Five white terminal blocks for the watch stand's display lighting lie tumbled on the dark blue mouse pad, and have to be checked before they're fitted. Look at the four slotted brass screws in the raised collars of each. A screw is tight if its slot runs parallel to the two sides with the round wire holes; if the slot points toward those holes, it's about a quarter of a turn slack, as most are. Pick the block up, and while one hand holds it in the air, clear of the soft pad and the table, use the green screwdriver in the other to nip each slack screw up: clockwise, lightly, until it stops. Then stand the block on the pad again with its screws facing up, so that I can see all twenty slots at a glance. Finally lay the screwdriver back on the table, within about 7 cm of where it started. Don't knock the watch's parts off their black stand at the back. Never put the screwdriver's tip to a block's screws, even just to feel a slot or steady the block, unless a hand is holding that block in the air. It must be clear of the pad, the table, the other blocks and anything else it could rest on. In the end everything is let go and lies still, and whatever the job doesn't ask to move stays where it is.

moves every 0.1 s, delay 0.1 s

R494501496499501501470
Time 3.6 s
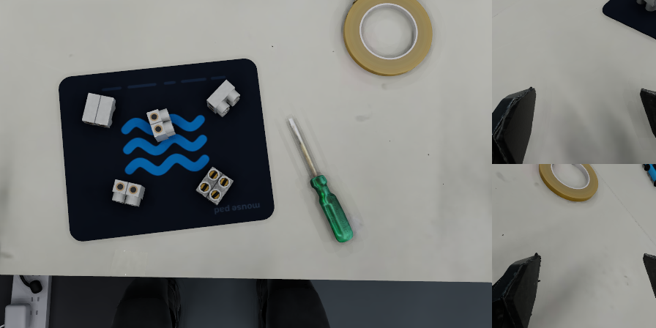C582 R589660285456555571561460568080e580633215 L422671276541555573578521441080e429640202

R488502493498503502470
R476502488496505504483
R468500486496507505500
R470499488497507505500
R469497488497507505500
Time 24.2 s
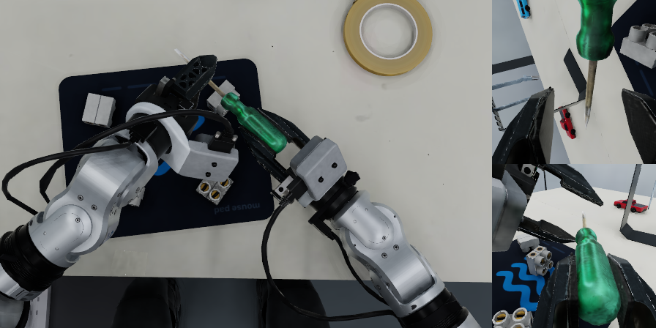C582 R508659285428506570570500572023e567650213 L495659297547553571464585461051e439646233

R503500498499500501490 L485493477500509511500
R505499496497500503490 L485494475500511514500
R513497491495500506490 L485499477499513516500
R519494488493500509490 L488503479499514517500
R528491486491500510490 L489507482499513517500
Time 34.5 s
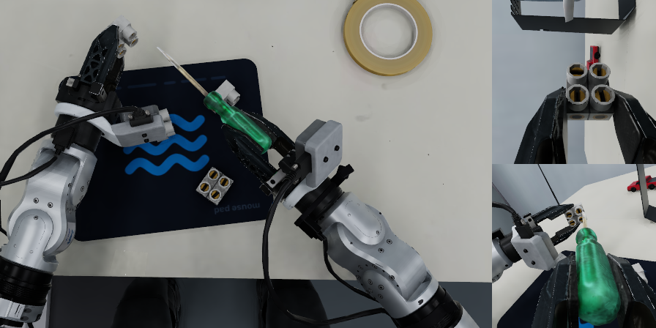C582 R503655284428506569565542564023e565651216 L471660310531510595499600490032e442654221

R491500501 L503494502502500498490
R491499502 L502494502
R491499504 L502494501
R491499503 L503494501
R494499501 L502495500
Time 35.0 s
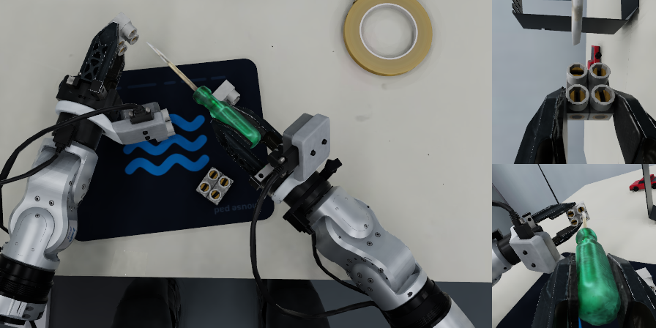C582 R500656286428506569565542563023e564652218 L471659310530509595500600491032e443654221

R496499499 L502496500
R496498499 L501497500
R496497499
R496497499
R497497499
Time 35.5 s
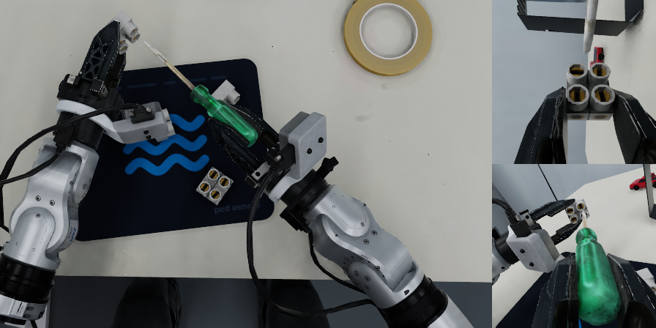C582 R500656286428506569565542563023e563652218 L471658311531508595500600492032e443654221

R498498499
R498498499
hold
hold
hold
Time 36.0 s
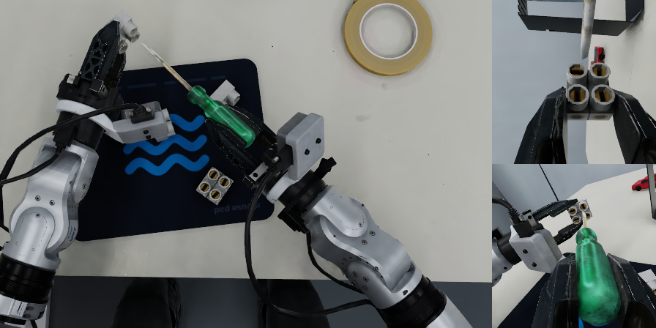C582 R499656286428506569564542564023e563652219 L471658311531508595500600492032e443654221

hold
R500502502505499493490
R499504503510499487490
R500507504514499483490
R501510504514499482490
R501507503520499477490
R501505501526498472490
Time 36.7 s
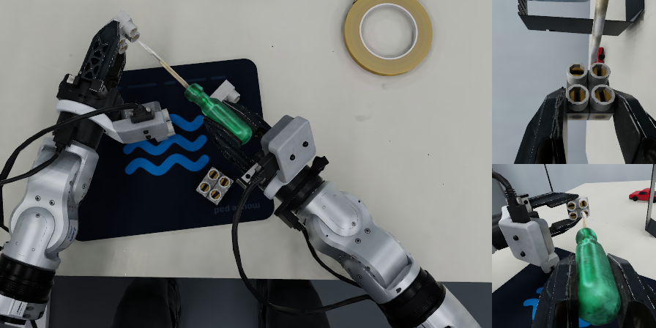C582 R498657287427508568569512571023e564651221 L471658311531508595500600492032e443654221

R501503501530498469490
R502502501531498469490
R502502501520499480490
R502502500510500491490
R502501501503501498490
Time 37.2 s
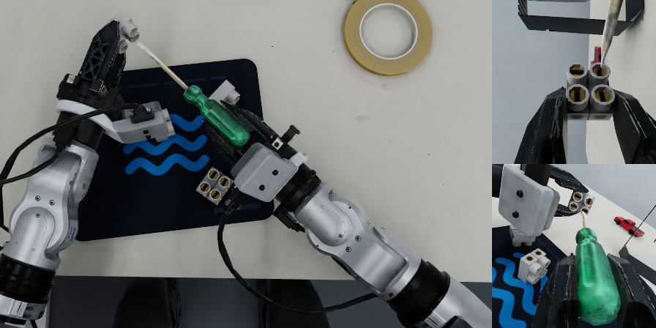C582 R498658287428509569562464570023e566649224 L471658311531508595500600492032e443654221

R502501502
R502502502
R502502502
R502501501
hold
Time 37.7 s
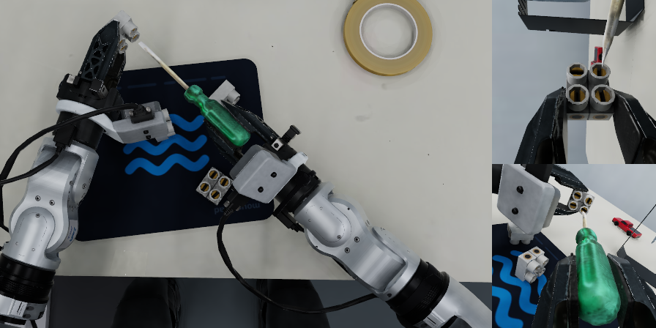C582 R498658287429509569562462569023e566649224 L471658311531508595500600492032e443654221

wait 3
R499500501
R497501501
R495501503
R494501504
R494501505496499502490
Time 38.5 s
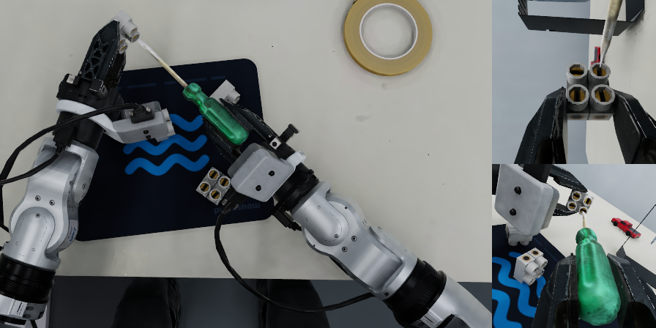C582 R497658288429508570563463568023e565650224 L471658311531508595500600492032e443654221

R494501505494500505490
R494501504488500510490
R495500504485501514490
R497500503472501527490
R498501502461502538490
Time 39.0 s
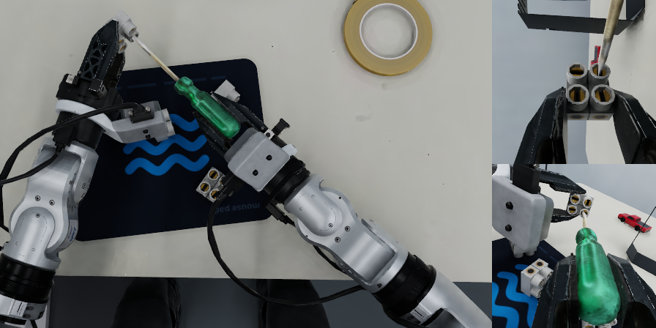C582 R495658290428509569568487572023e562652225 L470658311530507595500600492032e443654221

R500501500453503545490 L502500499
R500501500452503547490 L502500499
R499500499452503548490 L503500499
R499499499452502548490 L502500500
R499499499452502548490 L502500500
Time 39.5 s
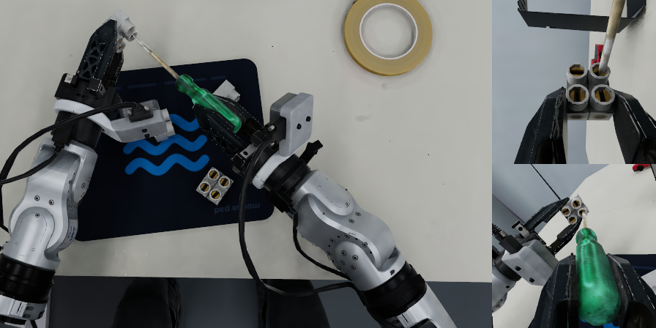C582 R495659290427508568549576543023e556656220 L470658311530507595500600492032e443654221

R499498499452502548490 L502501499
R503498497474501526490 L502501499
R506497495496500504490e496502492
R507496493512498490490e502500492
R506496492516498485490 L497500501
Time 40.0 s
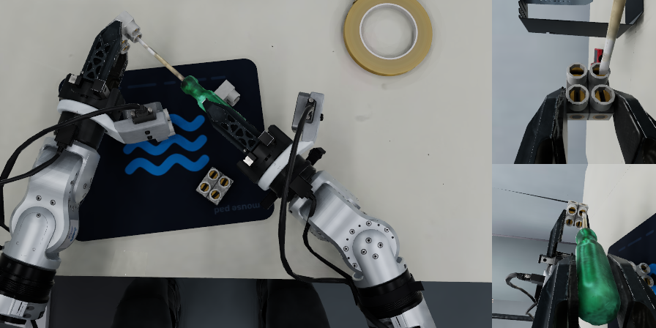C582 R497658289427507568522597514023e553657217 L473658310533508594500600492032e443654222

R501496490517497485490 L495501501
R496496489514497488490 L496501501
R491496487512496490490 L497501501
R489495488511496491490 L498501501
R488496490512497491490
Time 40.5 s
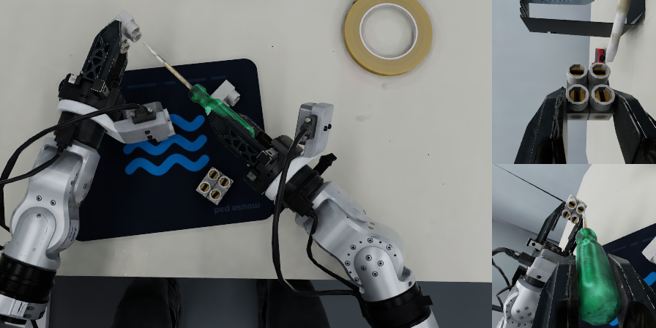C582 R498658286428509569541585533023e555657215 L472658311531507595500600492032e443654221

R487496490512497491490
R489497491508497494490
R491497493519496483490
R493497495530495472490
R494497495539494462490
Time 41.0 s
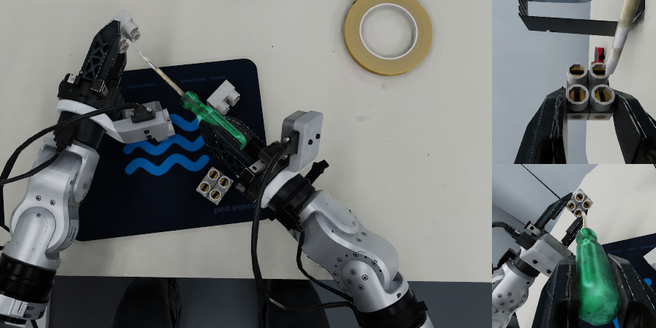C582 R497659285429510569559562552023e556656215 L471658311531507595500600492032e443654221

R493495495541493461490
R493495495542493460490
R493496495542494460490
R494496496542494460490
R495497496542494460490
